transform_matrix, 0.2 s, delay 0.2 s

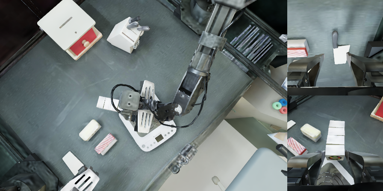R -43 29 106, 61 46 -64, 59 -81 -2, 37. L -95 291 73, 18 0 -98, 3 100 0, 45. Camera -137 24 710, 12 -11 -99, -72 -69 -1
right matrix: 0.527 0.589 0.613 -0.043 0.366 -0.808 0.463 0.029 0.767 -0.020 -0.641 0.106; gripper: 0.037
left matrix: -0.983 0.031 0.182 -0.095 0.031 1.000 -0.003 0.291 -0.182 0.002 -0.983 0.073; gripper: 0.045

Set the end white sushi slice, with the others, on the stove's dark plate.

right matrix: 0.487 0.653 0.579 -0.089 0.417 -0.757 0.503 0.004 0.767 -0.004 -0.641 0.097; gripper: 0.000
left matrix: -0.983 0.031 0.183 -0.094 0.031 1.000 -0.004 0.291 -0.183 0.002 -0.983 0.073
